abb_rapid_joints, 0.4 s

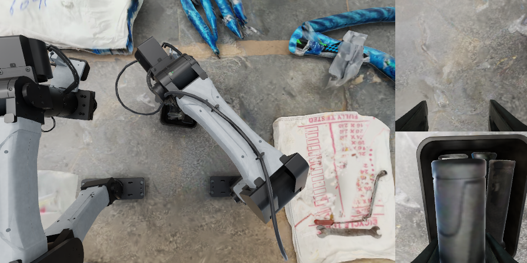R joints 39 105 89 -70 6 46, 291 4 129, 14 -2 -99, -12 -99 0, 32. L joints 9 78 72 -74 1 16, 254 247 171, 17 0 -99, -13 -99 -3, 52. Camera 150 7 714, 6 -11 -99, 0 -99 11
T_ROB_R: MoveAbsJ [39.3,104.6,89.5,-69.5,6.0,46.1], vmax, fine, tool0;
T_ROB_R: g_MoveTo 32.4;
T_ROB_L: MoveAbsJ [8.7,77.9,71.6,-73.8,1.5,16.4], vmax, fine, tool0;
T_ROB_L: g_MoveTo 52.4;

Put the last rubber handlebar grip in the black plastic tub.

T_ROB_R: MoveAbsJ [39.5,102.8,88.6,-69.2,7.2,47.0], vmax, fine, tool0;
T_ROB_R: g_MoveTo 17.2;
T_ROB_L: MoveAbsJ [8.9,77.2,70.9,-74.2,3.1,16.9], vmax, fine, tool0;
T_ROB_L: g_MoveTo 53.2;
